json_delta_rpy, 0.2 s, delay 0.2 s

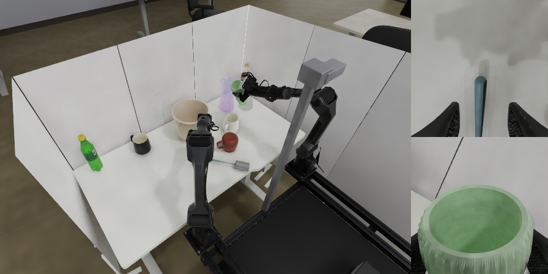R 460 -252 273, 93 15 -34, 31 -82 48, 72. L 326 63 82, -1 1 -100, 70 -71 -1, 38. Camera -351 527 1049, 57 -39 -72, -57 -82 0

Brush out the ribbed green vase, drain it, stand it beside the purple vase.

{"right": {"position": {"x": 4.0, "y": -8.6, "z": -17.5}, "rotation": {"roll": 4.2, "pitch": 0.7, "yaw": -1.3}, "grip": 0.32}, "left": {"grip": 0.40}}
